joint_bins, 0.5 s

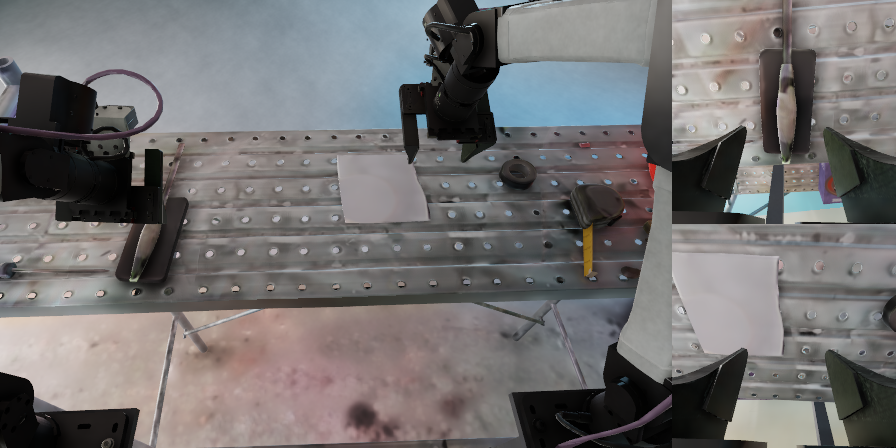R joints 19 118 87 -39 5 17, 415 -195 94, 36 2 -93, 2 -100 -2, 87. L joints -10 83 39 -11 -3 -4, 310 284 88, 56 -4 -83, -8 -100 0, 87. Camera -82 2 598, 58 -4 -81, -4 -100 1

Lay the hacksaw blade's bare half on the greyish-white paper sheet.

131 137 132 132 129 130 255 128 128 128 128 128 128 255
